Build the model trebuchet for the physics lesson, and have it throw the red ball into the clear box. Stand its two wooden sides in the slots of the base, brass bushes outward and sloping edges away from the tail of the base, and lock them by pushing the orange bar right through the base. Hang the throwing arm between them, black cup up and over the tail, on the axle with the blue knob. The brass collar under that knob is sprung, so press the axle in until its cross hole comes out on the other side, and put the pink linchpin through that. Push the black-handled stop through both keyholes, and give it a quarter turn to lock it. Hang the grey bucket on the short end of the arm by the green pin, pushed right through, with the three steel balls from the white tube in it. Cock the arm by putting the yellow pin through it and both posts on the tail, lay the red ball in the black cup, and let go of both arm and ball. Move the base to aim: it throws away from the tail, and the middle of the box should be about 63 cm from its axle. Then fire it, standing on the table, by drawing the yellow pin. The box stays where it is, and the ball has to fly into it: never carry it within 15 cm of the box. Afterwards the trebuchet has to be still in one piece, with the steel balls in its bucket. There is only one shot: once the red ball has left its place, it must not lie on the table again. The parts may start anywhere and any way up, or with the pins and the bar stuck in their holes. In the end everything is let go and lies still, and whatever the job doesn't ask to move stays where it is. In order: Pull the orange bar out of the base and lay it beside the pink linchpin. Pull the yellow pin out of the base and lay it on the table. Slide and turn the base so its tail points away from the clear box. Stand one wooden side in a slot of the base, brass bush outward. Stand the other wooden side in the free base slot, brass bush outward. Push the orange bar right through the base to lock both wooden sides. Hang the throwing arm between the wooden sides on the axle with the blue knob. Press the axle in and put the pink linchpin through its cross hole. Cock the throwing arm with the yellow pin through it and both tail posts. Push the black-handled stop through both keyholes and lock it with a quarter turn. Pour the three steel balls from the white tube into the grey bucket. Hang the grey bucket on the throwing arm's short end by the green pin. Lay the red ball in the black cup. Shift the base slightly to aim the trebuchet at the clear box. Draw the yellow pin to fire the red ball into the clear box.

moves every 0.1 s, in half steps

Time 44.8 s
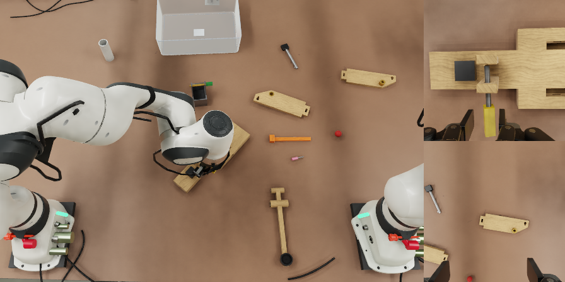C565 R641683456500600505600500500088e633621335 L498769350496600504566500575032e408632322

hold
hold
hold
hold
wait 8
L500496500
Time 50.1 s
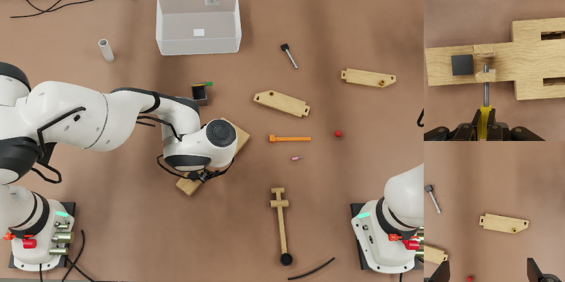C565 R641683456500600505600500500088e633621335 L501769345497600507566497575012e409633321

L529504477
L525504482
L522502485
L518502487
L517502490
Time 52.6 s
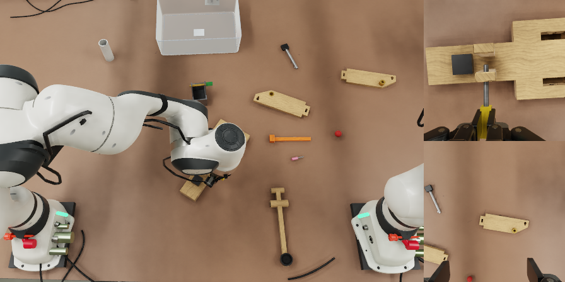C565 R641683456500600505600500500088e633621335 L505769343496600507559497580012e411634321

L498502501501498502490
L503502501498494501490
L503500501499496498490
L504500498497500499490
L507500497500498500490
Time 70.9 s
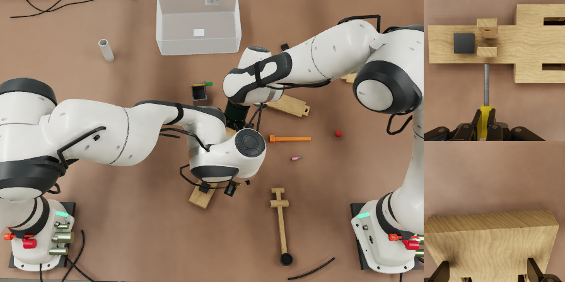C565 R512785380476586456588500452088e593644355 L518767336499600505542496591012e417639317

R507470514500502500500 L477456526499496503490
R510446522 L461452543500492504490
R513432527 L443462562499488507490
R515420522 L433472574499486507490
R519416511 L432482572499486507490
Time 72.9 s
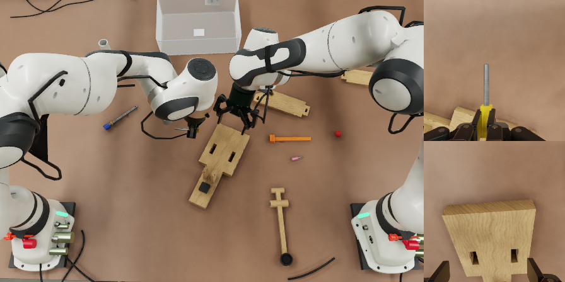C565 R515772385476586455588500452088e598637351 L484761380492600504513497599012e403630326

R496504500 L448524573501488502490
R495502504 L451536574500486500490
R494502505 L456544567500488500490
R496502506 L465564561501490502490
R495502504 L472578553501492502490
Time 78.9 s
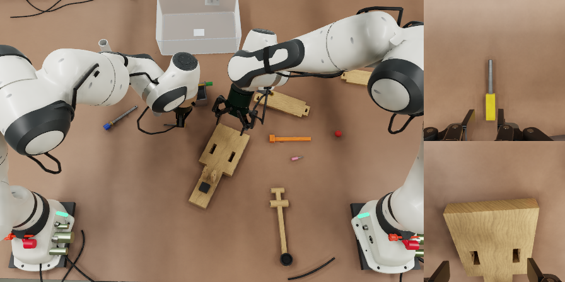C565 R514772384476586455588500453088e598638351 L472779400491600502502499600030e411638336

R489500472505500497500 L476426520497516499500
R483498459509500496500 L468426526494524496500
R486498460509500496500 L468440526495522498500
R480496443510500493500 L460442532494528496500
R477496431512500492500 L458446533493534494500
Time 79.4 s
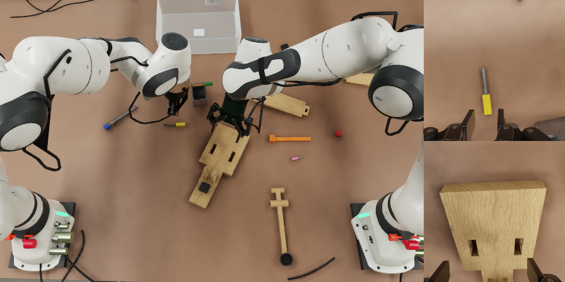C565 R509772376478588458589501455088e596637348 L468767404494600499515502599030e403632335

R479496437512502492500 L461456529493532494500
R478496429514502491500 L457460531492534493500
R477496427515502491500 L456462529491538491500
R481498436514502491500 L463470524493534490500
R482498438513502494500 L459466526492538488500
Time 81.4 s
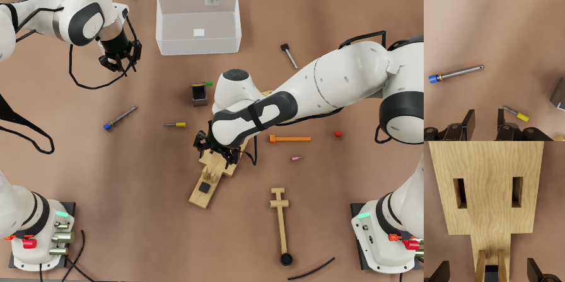C565 R501772355485594470590500457088e593632336 L433734421511599492589494545030e372621327

L443460511508534498500
L436456510508536498500
L429452509509542500500
L443462509509534500500
L435458506509536500500
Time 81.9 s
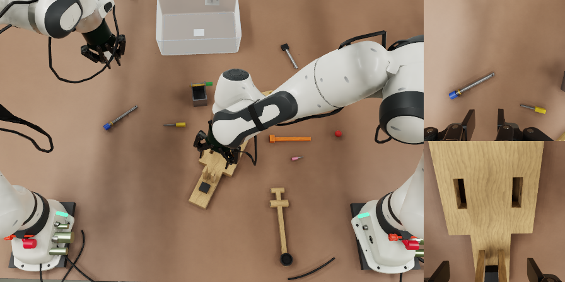C565 R501772355485594470590500457088e593632336 L422726422511599494597491524030e364619321

L427456504510542502500
L440466504508534503500
L433462503508536503500
L425458500511542504500
L439468502508532503500
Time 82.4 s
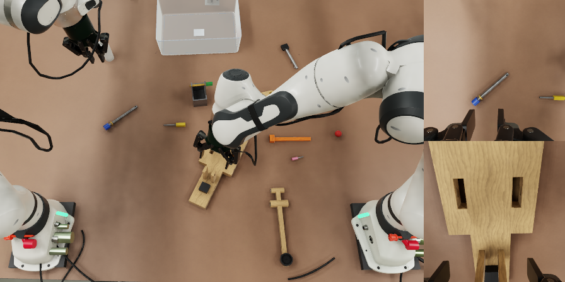C565 R501772355485594470590500457088e593632336 L411720421509599496600491500030e357619316

L432464497509536505500e469502462
L427464495509540505500e470502459
L438472496507534506500
L440472495508532507500
L444474493506530508500
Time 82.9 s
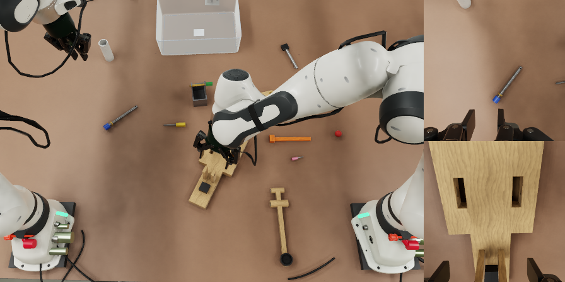C565 R500772354485594469590500457088e593632336 L400715420507600497597493479030e352620310

L446476494506530508500
L455480499505524506500
L460482499505520506500
L462486500503516505500
L465488501503514505500
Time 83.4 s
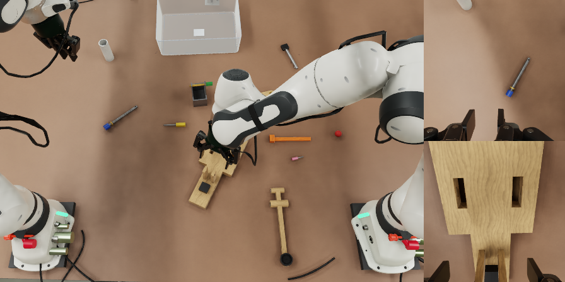C565 R500772354485594469590500457088e593632336 L394712417504600499594496466030e349620306

L469488504503514505500
L469488506503514505500
L476490505503510505500
L476490505503508505500
L474490506504510505500
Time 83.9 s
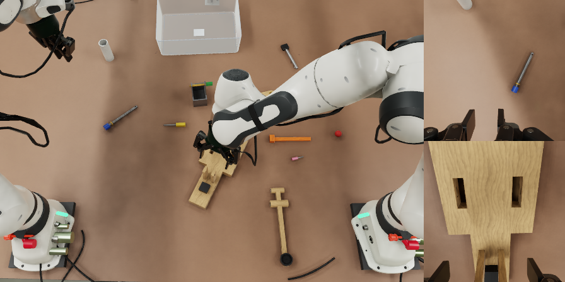C565 R501772354485594469590500457088e592632336 L391711417502600499591498460030e347621304

L477492507504508503500
L479492508502506504500
L484494508
L485494509
L487494510
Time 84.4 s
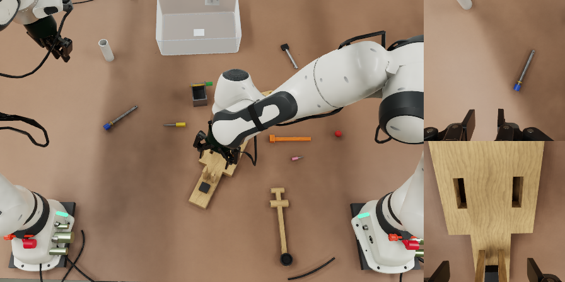C565 R500772354485594469590500457088e592632336 L389710416502600499590498457030e346621303

L487494510
L489494510
L493494508
L497494508
L499494507
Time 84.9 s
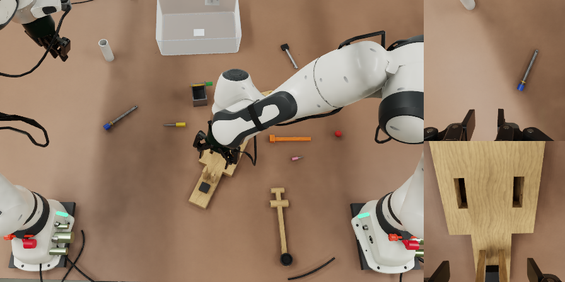C565 R500772354485594469590500457088e592633336 L388710417501600500590499457030e346621303

L500496504
hold
hold
hold
hold
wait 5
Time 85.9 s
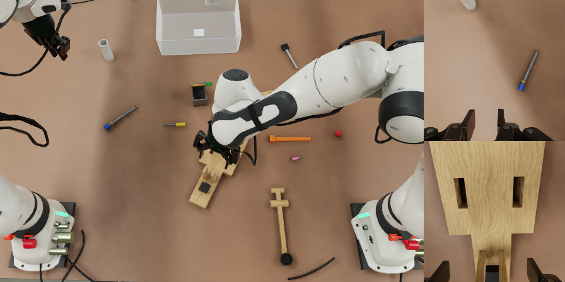C565 R500772354485594469590500457088e592633336 L388710417500600500590500457030e347621304

hold
hold
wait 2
R501512497500500500493
R499524494500500500493
R498544490500502500495
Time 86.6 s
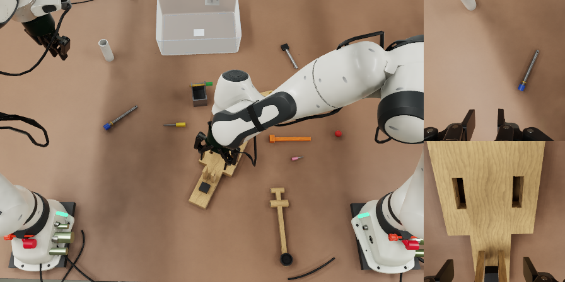C565 R500774354485594469590500457081e592633337 L388710418500600500590500457030e347621304

R494556487
R494560487
R494552487
R493542490
R489532492
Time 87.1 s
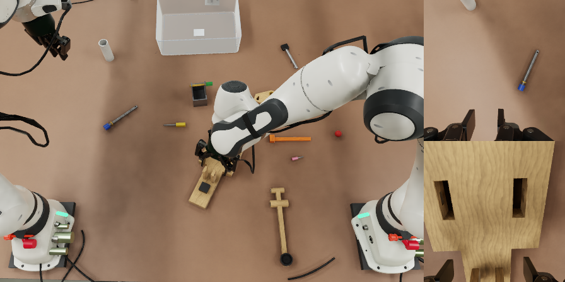C565 R501783352486594469590499456081e588637340 L388710417500600500590500457030e347621304

R490524494
R490522494
R490520494
R490516494
R490516494
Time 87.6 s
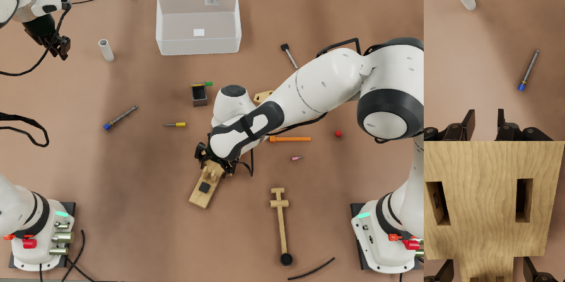C565 R500787351486594469590499456081e586639341 L388710417500600500590500457030e347621304

R490516494
R491514495
R493510494
R494506496
R494502496
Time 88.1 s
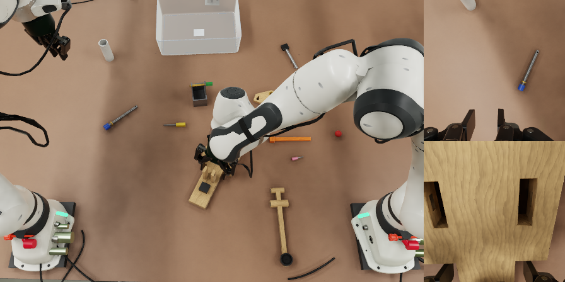C565 R500788351486594469590499456081e585641342 L388710418500600500590500457030e347621304

R494500496
R494500496
R494502496
hold
hold
R502502504
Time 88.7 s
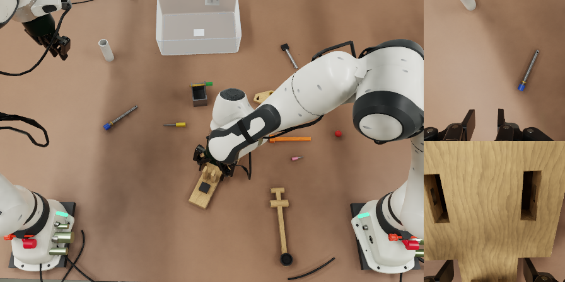C565 R499789350485594469590500456081e584641341 L388710417500600500590500457030e347621304

R502500504
hold
hold
hold
hold
R500498500500500500460
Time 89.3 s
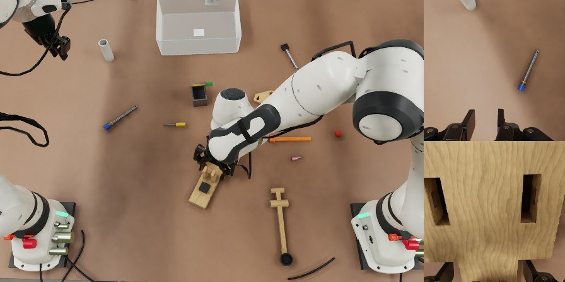C565 R499789351485594470590500456081e584641341 L388710417500600500590500457030e347621304

R502500499500500500460
R502500499500500500460
R502500499500500500460
R500498500500500500460
R500498500500500500460
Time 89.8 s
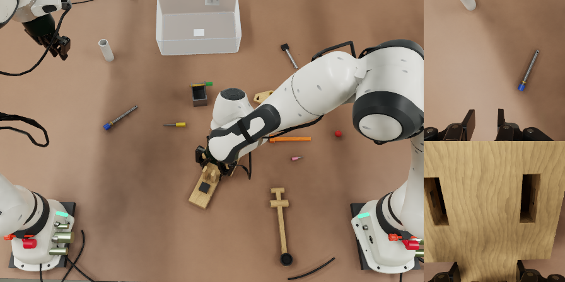C565 R499789351485594470590500456061e584641341 L388710417500600500590500457030e347621304

R500498500500500500460
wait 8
R501498502504500498490
R501498502505500497490
R502496504514500493490
R503496505522500490490
R503490507531500486490
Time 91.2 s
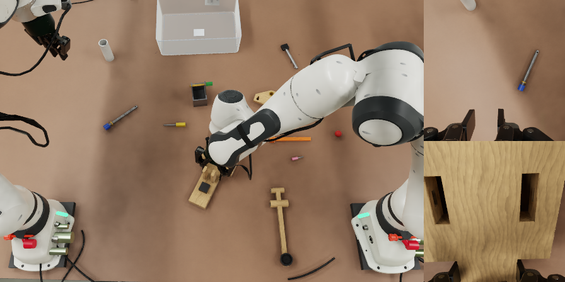C565 R499789351488596474590500456061e583640338 L388710418500600500590500457030e347621304

R504484509536502483490
R500474504535498486490
R496464497532496487490
R489456481523486493490
R479450464516478497490
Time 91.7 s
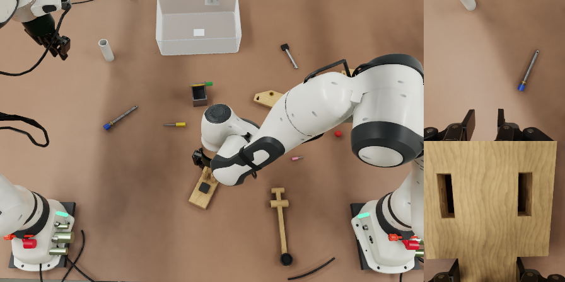C565 R499789351497600492591499459061e580639329 L388710418500600500590500457030e347621304

R465452439509466500490
R452454421505456502490
R443458412504452503490
R439462414504452503490
R443464432504458503490
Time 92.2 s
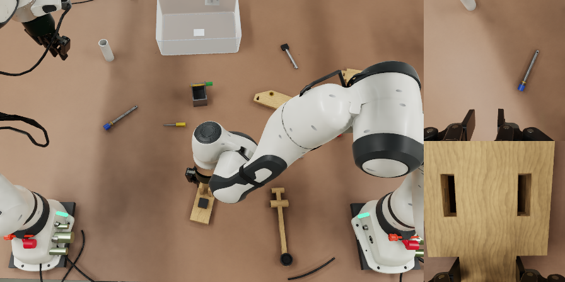C565 R495788338500600494598499480061e578639325 L388710418500600500590500457030e347621304

R448472447502464504490
R454478460501468502490
R459482469501472502490
R461482474501476502490
R462488476501480502490
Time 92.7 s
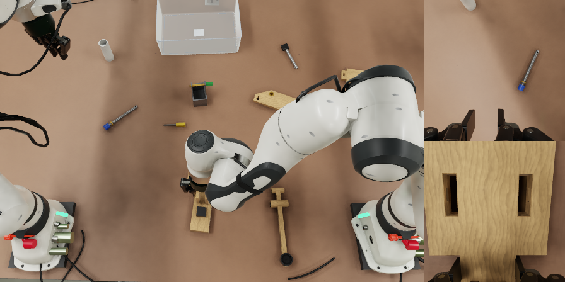C565 R492788333500600494600499492061e577640323 L388710418500600500590500457030e347621304

R462492476502480504490
R464498475502482504490
R464498475502482504490
R465504477502484504490
R466510479502486504490
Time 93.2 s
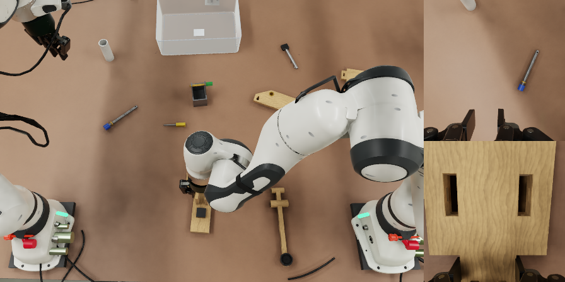C565 R492788332500600494600499494061e577640323 L388710417500600500590500457030e347621304

R466512479502486504490
R466514479502486504490
R466514479502486504490
R466514479502486504490
R466514479502486504490
R466514479502486504490
R466514479502486504490
R466514479502486504490
R466514479502486504490
R466514479502486504490
R466514479502486504490
R466514479502486504490
R466514479502486504490
R466514479502486504490
R466514479502486504490
R500500500500500500490
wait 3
R508500498500496500490
R515500499500490500490
R526500499500484500490
R535500499500478500490
R535500499500478500490
R540500501502476499490
R543500502502476499490
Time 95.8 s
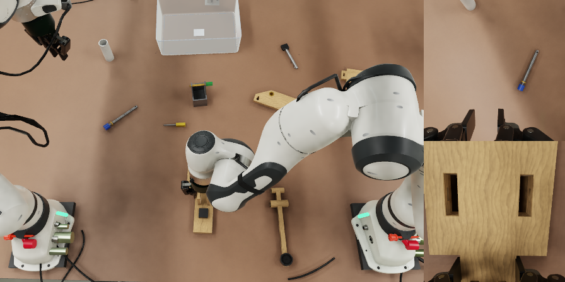C565 R493788332500600493600500500061e577640324 L388710417500600500590500457030e347621304

R546500503502476499490
R541500503502480499490
R539502504504482498490
R537506504505484497490
R533508504506486499490
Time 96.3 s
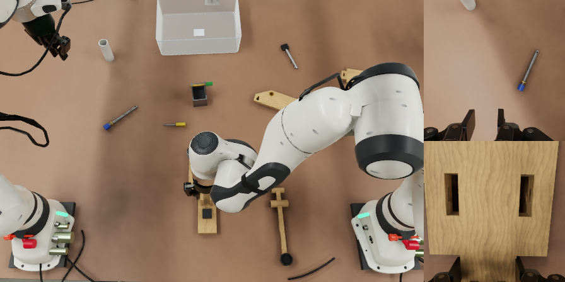C565 R495788332500600493600500505061e578639324 L388710417500600500590500457030e347621304

R530510503508488498490
R529512504508490498490
R529512504508490498490
R529512504508490498490
R528512502508490498490
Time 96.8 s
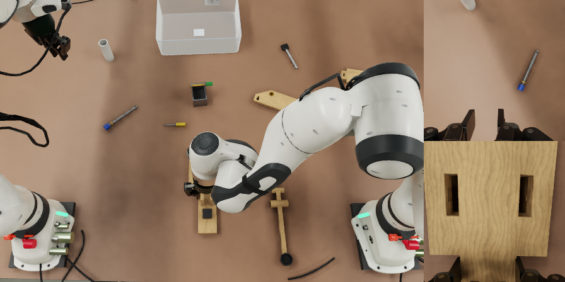C565 R495788332500600494600501505061e578639324 L388710417500600500590500457030e347621304

R528512502508490498490
R528512502507490497490
R528512502505492497490
R526512503505492496490
R525512501505494496490
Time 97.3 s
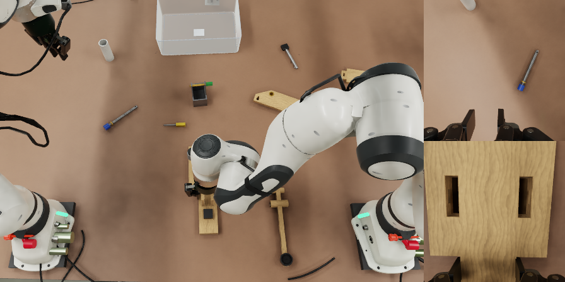C565 R495788332499600496600501507061e579638323 L388710417500600500590500457030e347621304

R525512501503494496490
R525512501502494495490
R525512501502494495490
R525512501502496495490
R523512502502496495490
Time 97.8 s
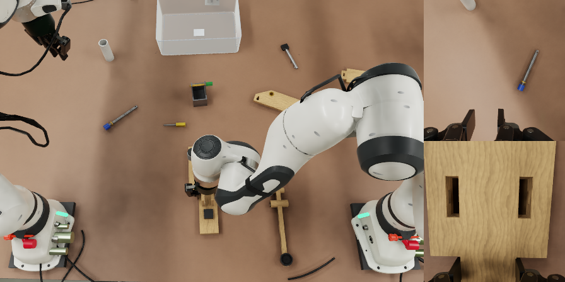C565 R496788332499600497600501508061e579638323 L388710417500600500590500457030e347621304

R522512501502496495490
R522512501502496495490
R524512500502496495490
R524512500500496496490
R524512500500498496518
R522512501500498496518
R522512501500498496518
R517510499500500496512
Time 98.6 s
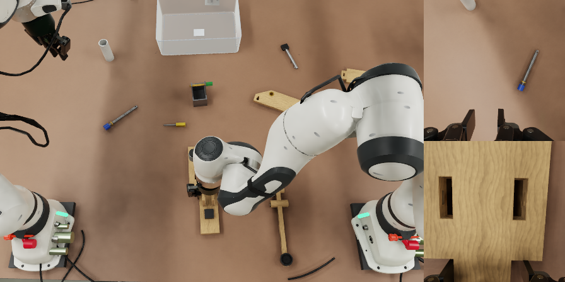C565 R497789332500600498600501510075e579638323 L388710417500600500590500457030e347621304

R508504498
R504502498
R503502496
R503502496
R503502496
R503502496
R503502496
R503502496
R503502496
R503502496
R503502496
R503502496
R503502496
R503502496
R503502496
R503502496
R503502496
R503502496
R503502496
R503502496
R503502496
R503494496498502496505
R503488496
R502472499
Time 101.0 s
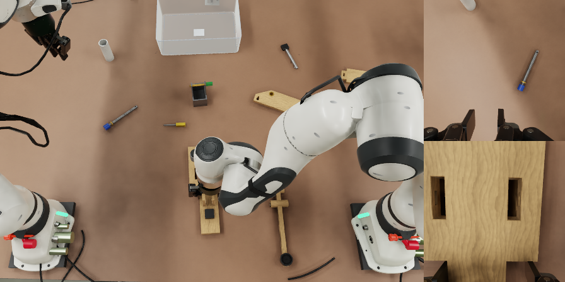C565 R499789333501600498600499510084e579638323 L388710417500600500590500457030e347621304

R496452500
R498434510500506500500
R498418519503512501500
R502418541505522502500
R505426557509532505500
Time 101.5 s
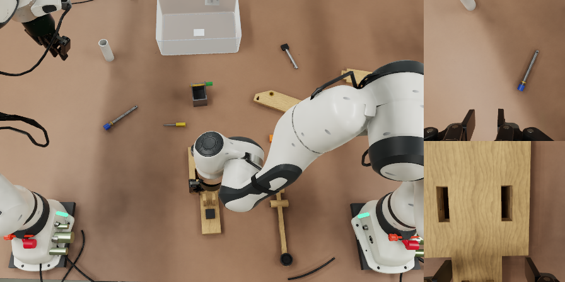C565 R500783335502600500600498506084e583634322 L388710417500600500590500457030e347621304

R509444575513544505500
R513460584515550504500
R516470590517554503500
R514474591518556505500
R514474591520556504500
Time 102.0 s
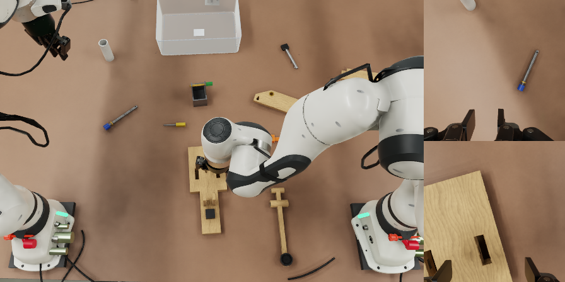C565 R506779351504599509597498478084e587632321 L388710417500600500590500457030e347621304

R514474591520556504500
R515474588520556504500
R518474589519556502500
R521474587518556500500
R524476588519556498500
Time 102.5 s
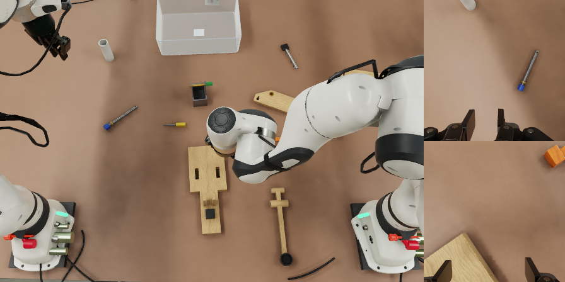C565 R514778368511598519585501448084e587631321 L388710417500600500590500457030e347621304

R526476587518556496500
R523476586518556496500
R521478587517556494500
R522482589519556493500
R523486591518556491500
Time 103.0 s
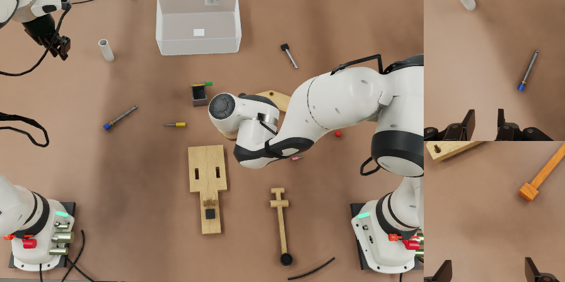C565 R525776382524595522564502423084e587632322 L388710417500600500590500457030e347621304

R523488591517556490500
R524490588516556488500
R526490587516556488500
R528492584515556489500
R529494581513556490500
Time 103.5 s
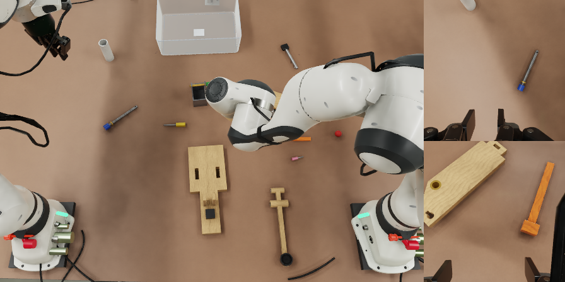C565 R537774396540589521537505407084e583635325 L388710417500600500590500457030e347621304

R530496579510556489500
R531498576508558489500
R532498573506558489500
R534500572506558489500
R535500570504558489500
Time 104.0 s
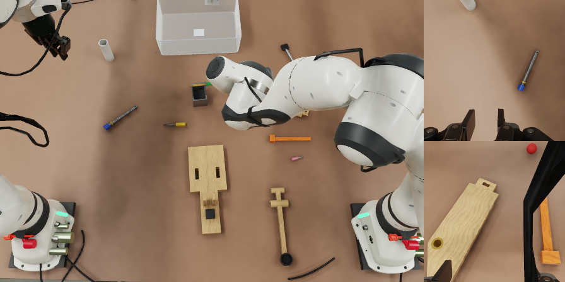C565 R551773408555583510506508400084e578641330 L388710417500600500590500457030e347621304

R533502566504556489500
R512504550504542494500
R507506543502536495500e466554531
R504506536500534496500e466554527
R502504532500534496500
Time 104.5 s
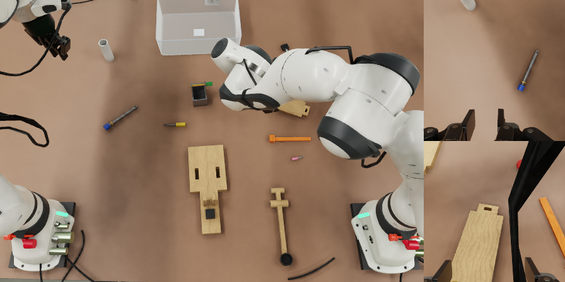C565 R561772415563578496483509402084e574647336 L388710417500600500590500457030e347621304

R494504529501526497500
R489506527502524499500
R485506525501522502500
R486506522501520502500e480540518
R486506522499518503500e479538516
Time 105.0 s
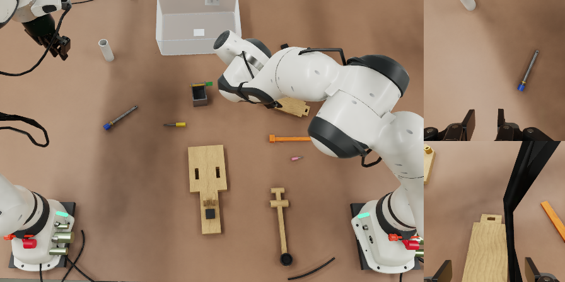C565 R565772419565575490472511405084e572652338 L388710417500600500590500457030e347621304

R483506521499518503500
R483506519499514503500
R482506517499514503500
R476506516499510503500
R473506513500508504500e484530508
